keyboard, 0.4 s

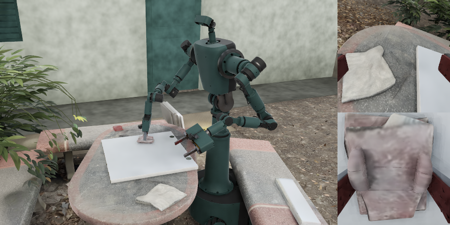R -153 845 1853, -11 99 0, 5 1 100, 59. L 63 685 1357, -86 39 -33, -45 -27 85, 86. Camera 902, 0 34 94, 100 0 0

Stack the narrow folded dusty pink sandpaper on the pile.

R> r2 z26
